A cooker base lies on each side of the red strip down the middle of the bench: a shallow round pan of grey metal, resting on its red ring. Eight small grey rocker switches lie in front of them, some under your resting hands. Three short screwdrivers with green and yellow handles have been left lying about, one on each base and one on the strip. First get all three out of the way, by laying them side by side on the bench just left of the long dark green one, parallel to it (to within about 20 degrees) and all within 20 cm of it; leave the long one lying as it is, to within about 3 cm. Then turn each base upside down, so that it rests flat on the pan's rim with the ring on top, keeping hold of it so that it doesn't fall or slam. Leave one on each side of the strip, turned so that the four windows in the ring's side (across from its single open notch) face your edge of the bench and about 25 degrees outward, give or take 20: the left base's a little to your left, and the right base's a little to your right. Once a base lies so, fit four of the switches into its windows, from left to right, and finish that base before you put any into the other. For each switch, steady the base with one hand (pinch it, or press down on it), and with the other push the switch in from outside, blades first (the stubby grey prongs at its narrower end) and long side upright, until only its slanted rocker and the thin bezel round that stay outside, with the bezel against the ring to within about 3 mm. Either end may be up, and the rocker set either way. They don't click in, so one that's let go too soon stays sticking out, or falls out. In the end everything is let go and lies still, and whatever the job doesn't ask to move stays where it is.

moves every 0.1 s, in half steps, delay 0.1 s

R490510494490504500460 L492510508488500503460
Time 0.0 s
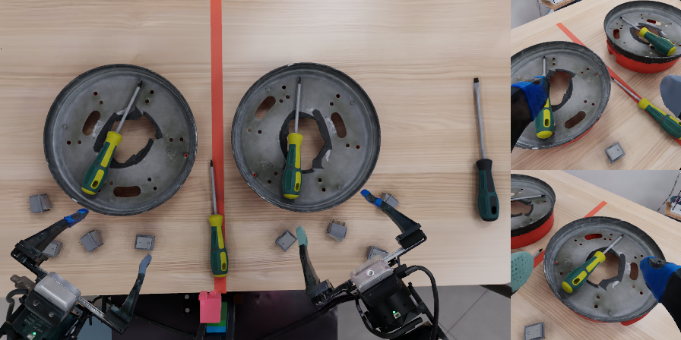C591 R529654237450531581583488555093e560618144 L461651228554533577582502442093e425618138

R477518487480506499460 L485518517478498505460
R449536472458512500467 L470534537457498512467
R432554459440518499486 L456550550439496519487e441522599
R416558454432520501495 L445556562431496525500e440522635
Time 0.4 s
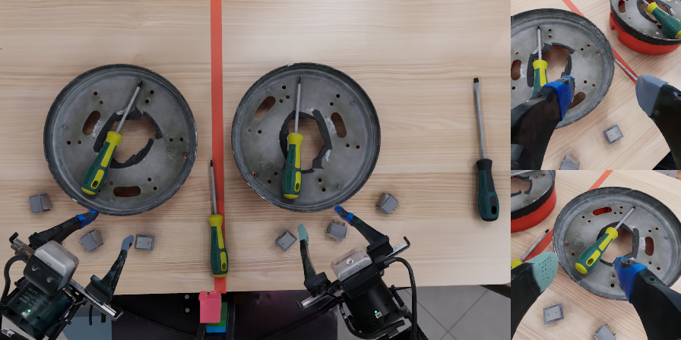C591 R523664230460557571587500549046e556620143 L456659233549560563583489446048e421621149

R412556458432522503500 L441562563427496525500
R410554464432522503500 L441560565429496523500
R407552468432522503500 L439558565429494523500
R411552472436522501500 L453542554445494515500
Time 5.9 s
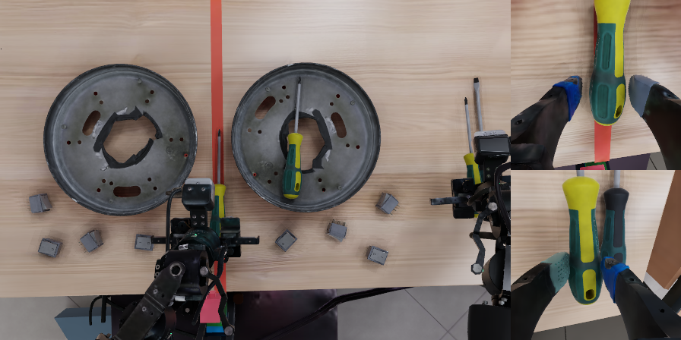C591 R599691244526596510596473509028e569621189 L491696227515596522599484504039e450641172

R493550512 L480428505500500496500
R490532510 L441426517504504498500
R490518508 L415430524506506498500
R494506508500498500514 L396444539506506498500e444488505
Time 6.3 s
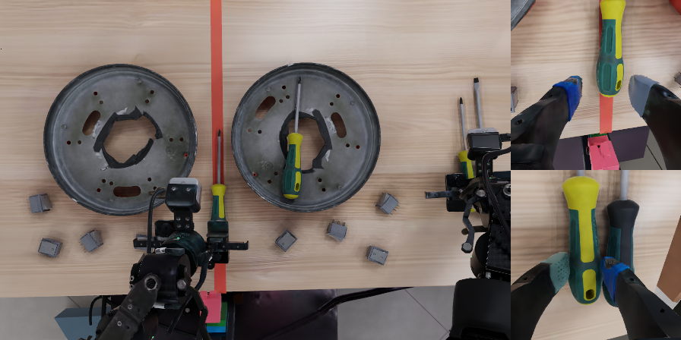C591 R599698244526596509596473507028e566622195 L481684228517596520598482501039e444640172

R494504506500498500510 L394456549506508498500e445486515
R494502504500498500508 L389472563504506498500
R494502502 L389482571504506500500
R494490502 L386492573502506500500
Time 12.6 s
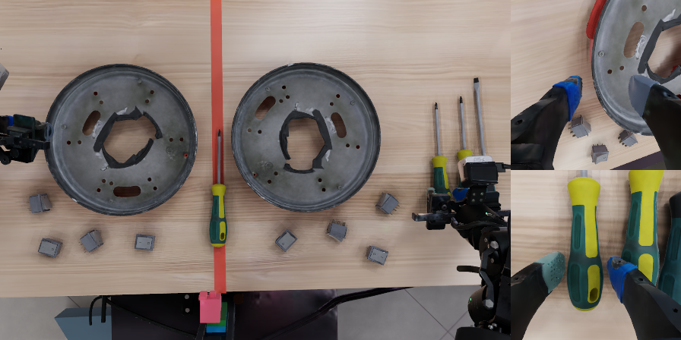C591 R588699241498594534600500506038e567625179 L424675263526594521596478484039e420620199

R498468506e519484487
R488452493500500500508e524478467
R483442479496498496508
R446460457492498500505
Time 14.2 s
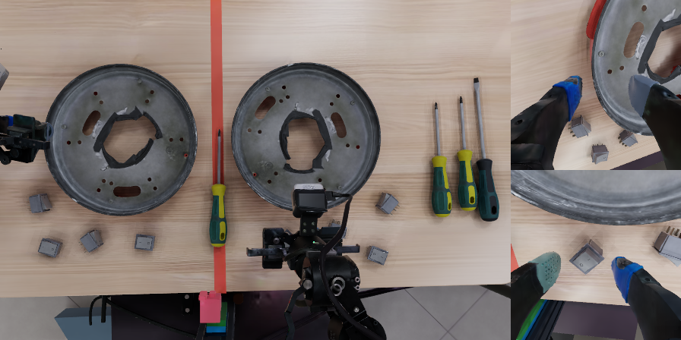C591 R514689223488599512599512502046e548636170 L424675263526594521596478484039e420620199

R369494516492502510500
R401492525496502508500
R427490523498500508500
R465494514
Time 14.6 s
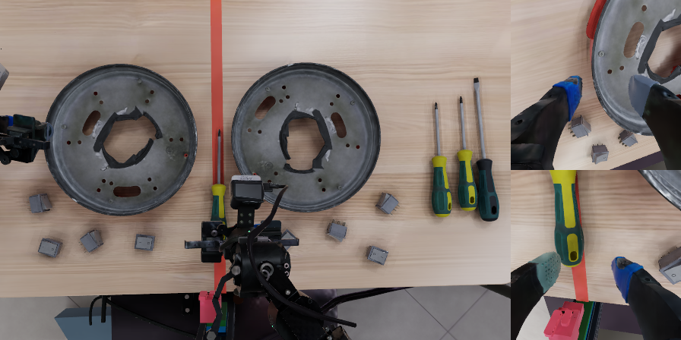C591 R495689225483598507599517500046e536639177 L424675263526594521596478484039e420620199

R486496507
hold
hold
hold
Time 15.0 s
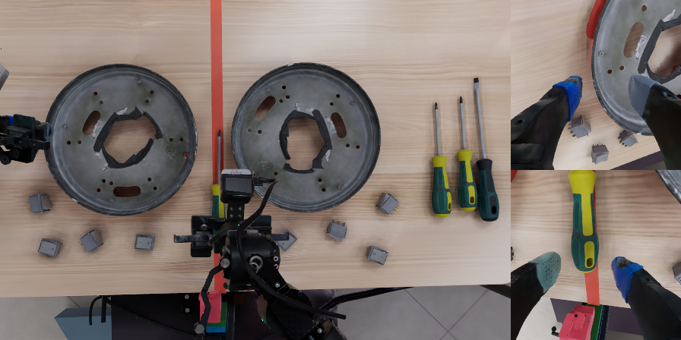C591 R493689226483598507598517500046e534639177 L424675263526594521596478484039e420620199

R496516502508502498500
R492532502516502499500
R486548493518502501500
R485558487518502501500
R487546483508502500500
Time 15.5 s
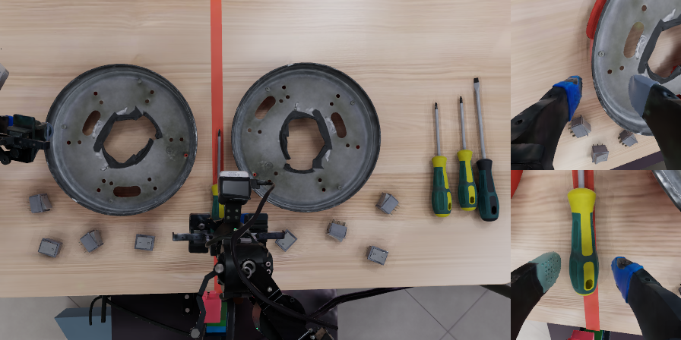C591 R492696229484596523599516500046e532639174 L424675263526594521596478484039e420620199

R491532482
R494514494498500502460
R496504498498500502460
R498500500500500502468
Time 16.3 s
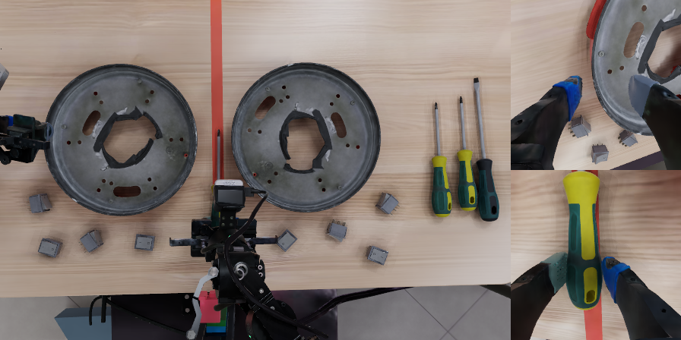C591 R491700227484596522599516500029e531639172 L424675263526594521596478484039e420620199

R500470500
R500434502
R504410502
R520408509
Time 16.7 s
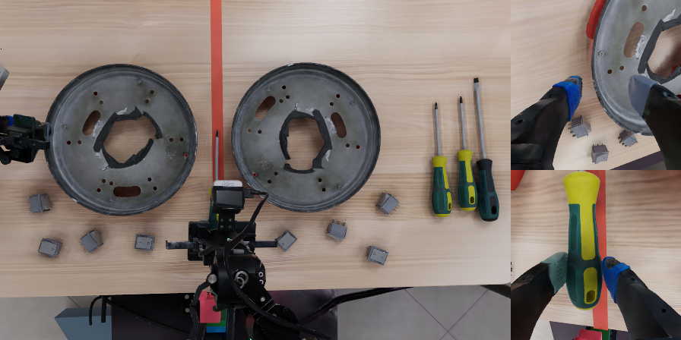C591 R490689226483597520598517499029e532639172 L424675263526594521596478484039e420620199

R537418518e514500503
R577450526e528498495
R601474529504500498490
R625494524
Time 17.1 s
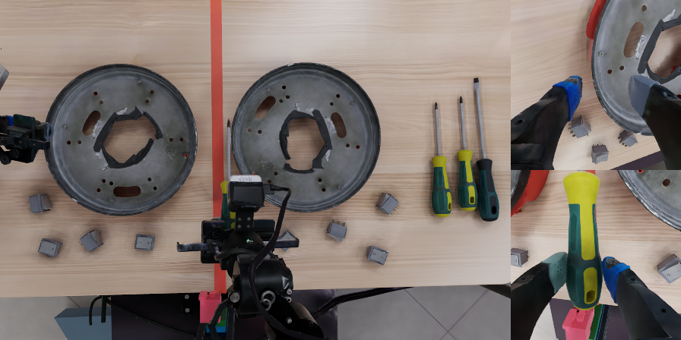C591 R501678230481596522598519501029e538638173 L424675263526594521596478484039e420620199

R633498526500498494490
R637500528
R637500528
R639500529500500494490e584464508
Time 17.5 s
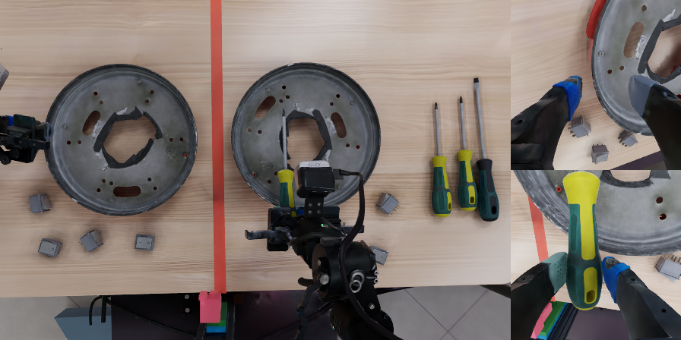C591 R524677235480596521598519503029e551635173 L424675263526594521596478484039e420620199

R637500526e586458512
R645498527500500492490
R643496531500500492490
R635504532
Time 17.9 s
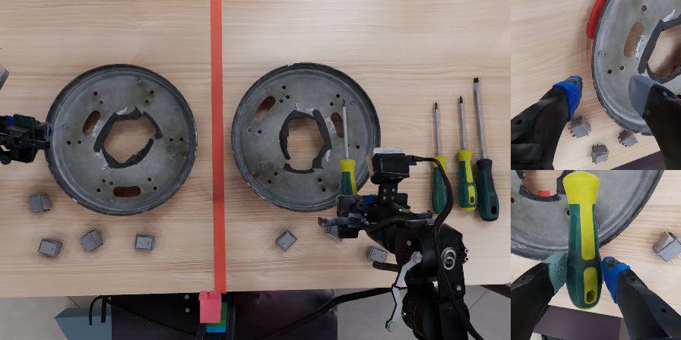C591 R548678239480596519598519505029e563629175 L424675263526594521596478484039e420620199

R626510536502500496490e546460536
R610534537e532468548
R600550539500500494490
R565562529
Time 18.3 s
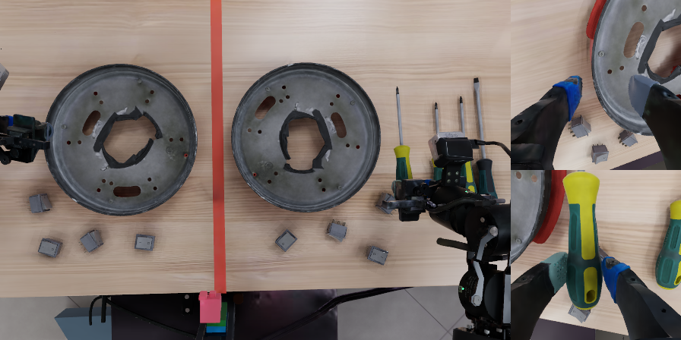C591 R569686245481596519598518507029e568624182 L424675263526594521596478484039e420620199

R537562526
R507554516
R498546510
R496526508
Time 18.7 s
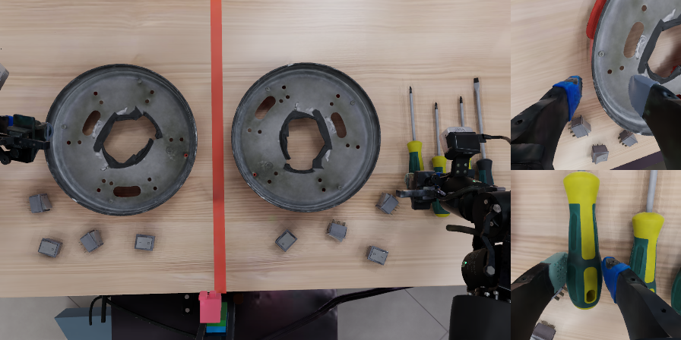C591 R575697247483596520598516505029e565625190 L424675263526594521596478484039e420620199

R498512506
R500502506500498500514
R502500506500498500509
R500498504500500500507
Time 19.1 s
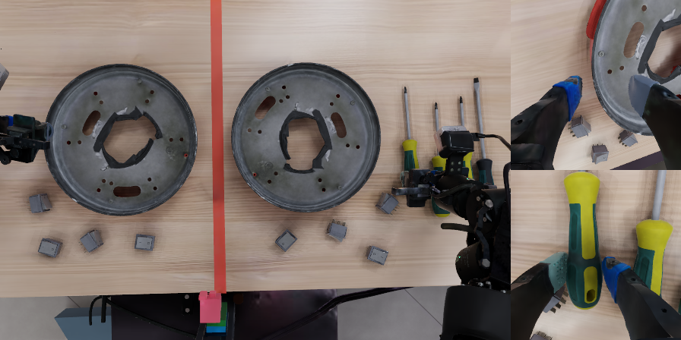C591 R574699248482596520598517506038e564625192 L424675263526594521596478484039e420620199

hold
R500488500
R500478500
R498456498
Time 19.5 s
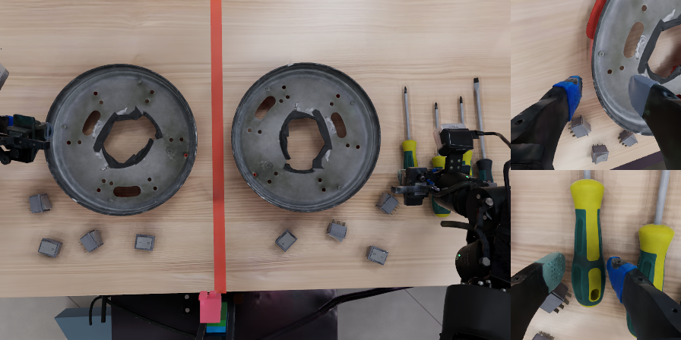C591 R573697249481596520598518506038e565624191 L424675263526594521596478484039e420620199

R502440492
R492430490e534480458
R483432481e534478456
R483450479498496494500
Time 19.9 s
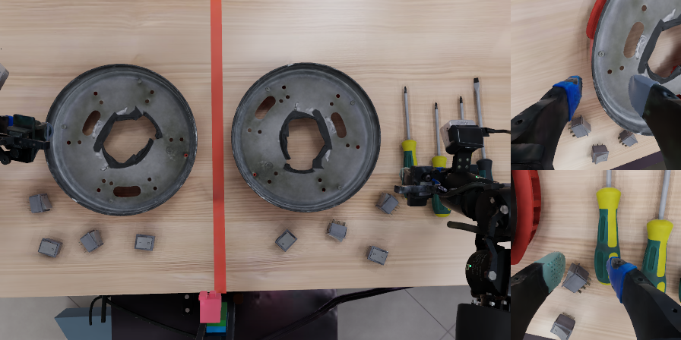C591 R569684248481596521598519505038e568623186 L424675263526594521596478484039e420620199

R487468479
R497486486
R502494492
R506498494
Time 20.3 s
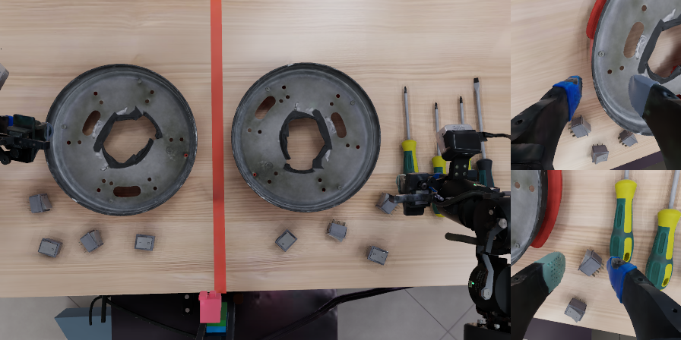C591 R567681246482596520598517507038e571621182 L424675263526594521596478484039e420620199

R504498498
R504498498
R504498498
R504498498
hold
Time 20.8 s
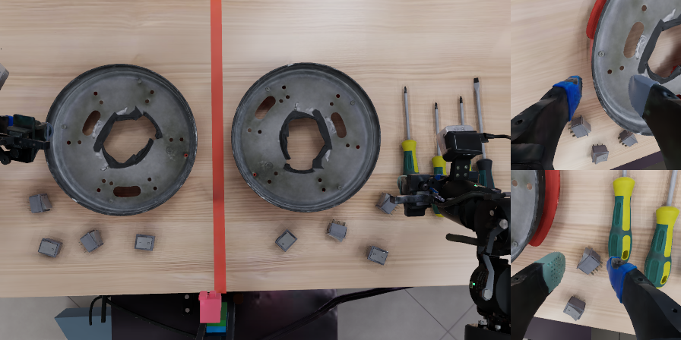C591 R567680246482596520598517506038e571621182 L424675263526594521596478484039e420620199

hold
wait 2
L502510502
L502520502498498498500
L506538502
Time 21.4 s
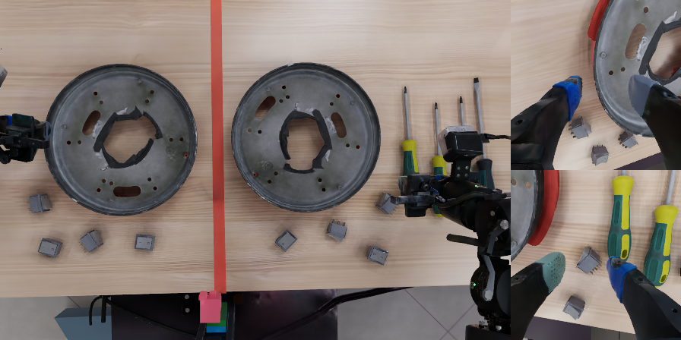C591 R568680246482596520598517506038e571621182 L423677264526594522596477486039e421620201

L510550504496500496500
L512546503
L508536502
L506522502
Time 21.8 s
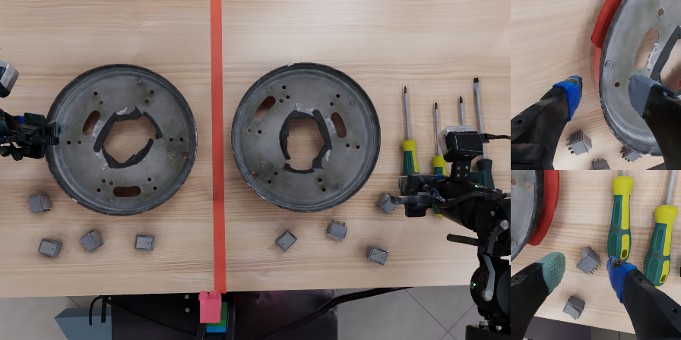C591 R568680246482596520598517506038e571621182 L424685265527594521596475487039e424620204

L506516500
L506508500500502500462
L508504500498502500462
L506502500500502500476
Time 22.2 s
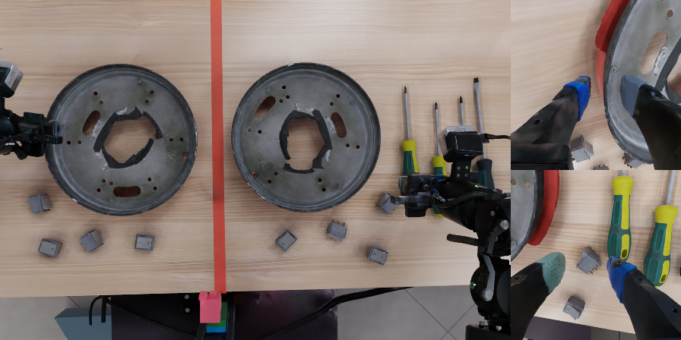C591 R568680246482596520598517506038e571621182 L425686265528594521596475487005e426619206

L506502500
L504502500
L506502498
L504502498
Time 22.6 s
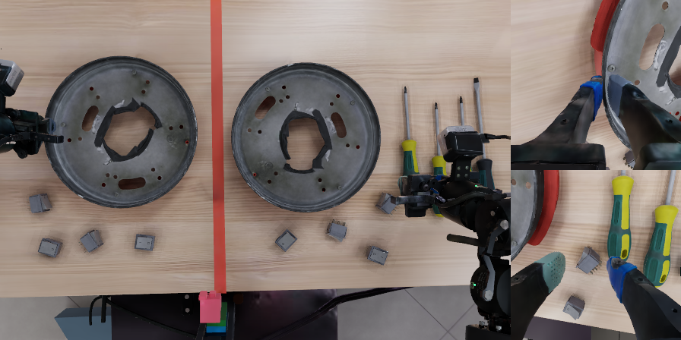C591 R568680246482596520598517506038e571621182 L424686265526594521596476486004e426620206

hold
L502502498
L502502498
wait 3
L502496498
L502488498
L500470500
L498452504
L499432516514504501498
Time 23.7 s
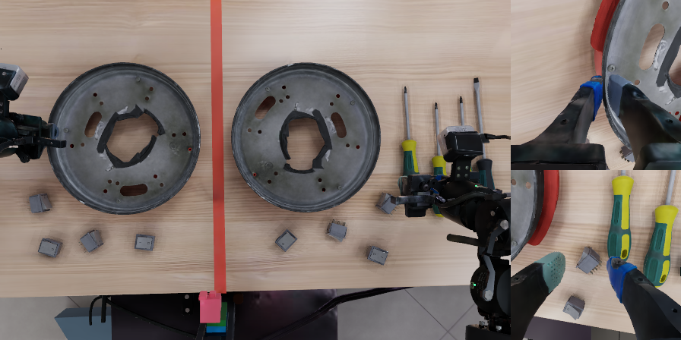C591 R568680246482596520598517506038e571621182 L425685261526595515596476486004e424621202

L507418528528510499498
L517414531542520500498
Re508490500 L521416529550524502498
Re510490500 L523416525556528505498
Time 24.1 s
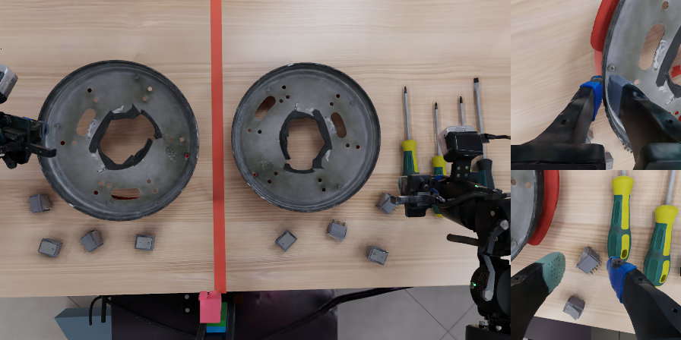C591 R567680246482596520598517506038e571621182 L427673264527591532594483471004e418621194

L529414525558532503498
L527414521560532505498
L527416519560532505498
R482498505500500508500 L527418515560532505498
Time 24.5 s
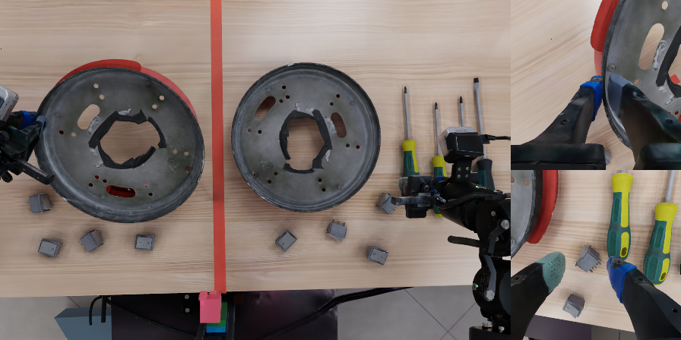C591 R568680245482597519598517506038e572620182 L432660266533576556585502447004e412620184

R465494510499498512500 L531420511558532503498e470470463
R427484523499496524500 L530424505558530503498e470466467
R395480529496496536500 L530430501558532503498
R376476536496494542500 L532434497558532503498
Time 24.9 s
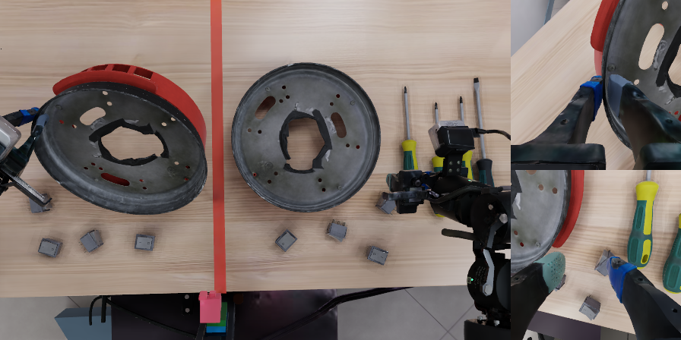C591 R556678248469593517595530507038e570622185 L437650266545554571570528434004e408616176

R374474540496494544500e468514549 L530430497558532501498
R370470542496494544500e464512550 L530426495558530501498e484474489
R374470540496494542500 L526424495560528501498e486476495
R370468540496494544500 L525428489560530503498
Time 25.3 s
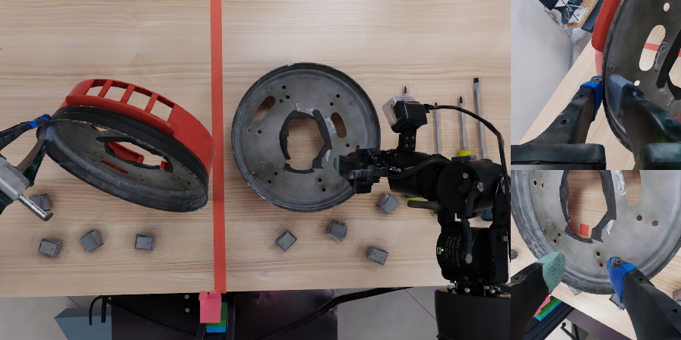C591 R533673255443581513582556509038e562625194 L443641263560530574553554435004e406614173

R368470538496494544500 L527432483558532501498
R368468538496494544500 L523432483558530503498
R366468538496492546500 L519430483560530503498
R370468536496492544500 L519428481562530501498
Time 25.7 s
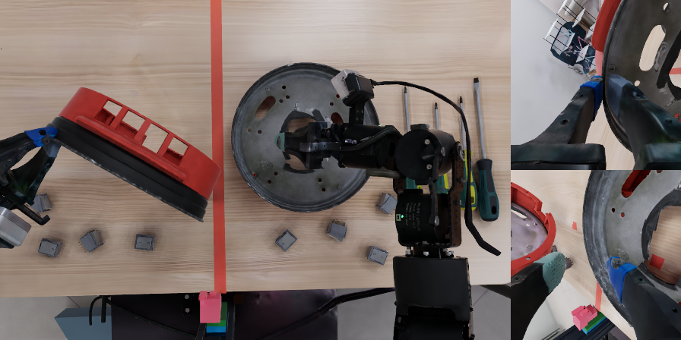C591 R510669262422562508562578508038e551627203 L449633258577509564535577447004e406613173

R374468534496494542500 L519428481562530501498
R403472525497496530500e428484545 L517438481556528501498
R429478519497496522500e442484535 L515442483550524500498
R459482512499498514500 L508452490538516498498
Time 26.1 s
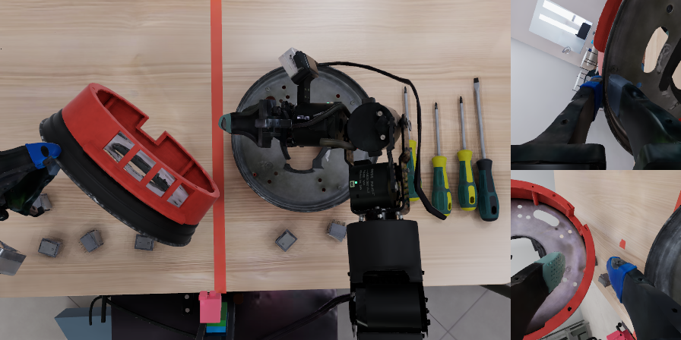C591 R492665266411544505545589507038e540625211 L452625252588492547525592470003e407615176

R482490505 L504460494528512497498
R496494502 L502470500518506497498
R498498500 L500474504512502497498
L500474504510500496498
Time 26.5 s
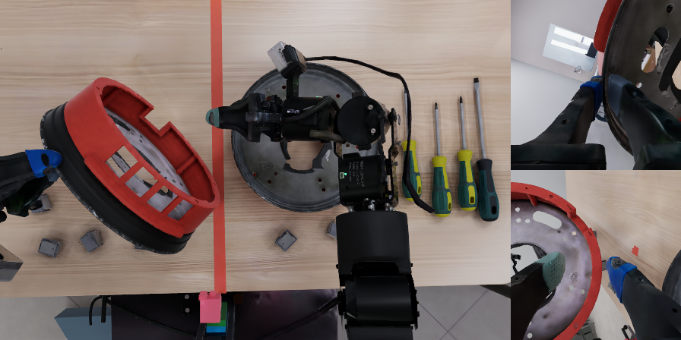C591 R490664267410543504543590507038e537624213 L453623251590489541523594476003e408616177

L498474504510500496498
L498476504510500496498
L500474504510500496498
L498478504508500496498
L500484502
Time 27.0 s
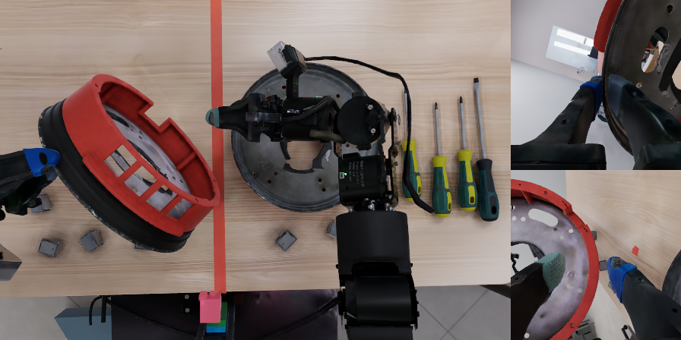C591 R489664267410543504543590507038e537624213 L453621252590487541524595479003e408616178

L500492502
hold
hold
hold
